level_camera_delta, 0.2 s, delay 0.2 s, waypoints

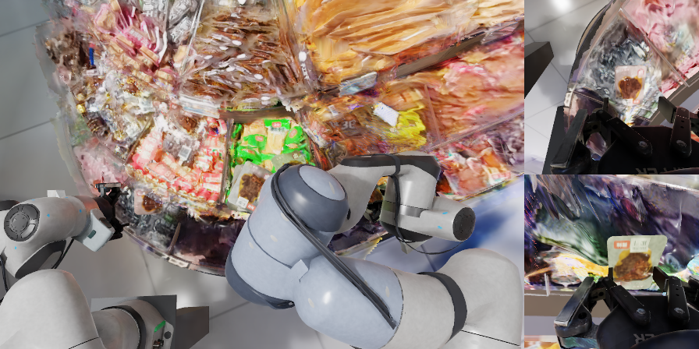R 315 1088 250, -26 90 36, -83 -2 -55, 65. L -366 1038 209, 22 94 26, -4 -26 96, 78. Camera 1852, 0 96 28, 100 0 0

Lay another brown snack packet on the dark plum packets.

R500520517509501499499 L500500500500500500499
